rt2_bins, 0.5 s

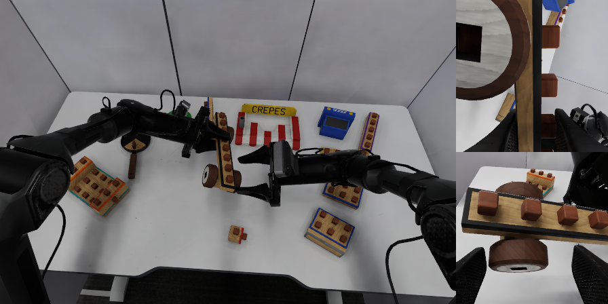R 320 -19 166, 2 95 -30, 100 0 7, 67. L 411 34 165, 9 -90 -42, 26 -38 89, 27. Camera 20 -8 695, 56 4 -83, 7 -100 0

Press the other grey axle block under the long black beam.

0 150 121 168 137 99 88 133 128 125 134 134 121 130 255
